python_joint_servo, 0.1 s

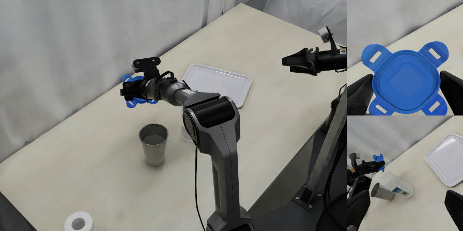R joints -5 15 -21 43 42 1, 171 -211 266, 84 40 -37, 4 -72 -70, 99. L joints -22 106 -73 16 7 -7, 489 107 184, 75 -25 -62, -43 -89 -16, 87. Camera -183 667 964, 48 -50 -72, -73 -69 -1
right.servo_j([-0.089, 0.268, -0.362, 0.746, 0.728, 0.019])
right.gripper.move(0.099)
left.servo_j([-0.386, 1.854, -1.265, 0.278, 0.131, -0.115])
left.gripper.move(0.087)

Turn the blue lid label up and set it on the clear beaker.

right.servo_j([-0.093, 0.343, -0.420, 0.861, 0.802, 0.039])
left.servo_j([-0.420, 1.730, -1.177, 0.207, 0.015, -0.114])
left.gripper.move(0.046)
